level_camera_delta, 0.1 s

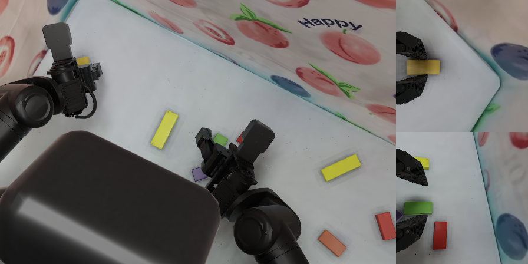R 49 1099 175, -3 85 53, 83 32 -46, 55. L -276 1148 352, -9 89 44, 98 -1 22, 29. Camera 1168, 0 99 17, 100 0 0

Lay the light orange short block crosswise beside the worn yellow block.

R529498492498503500501 L500491502501501500489
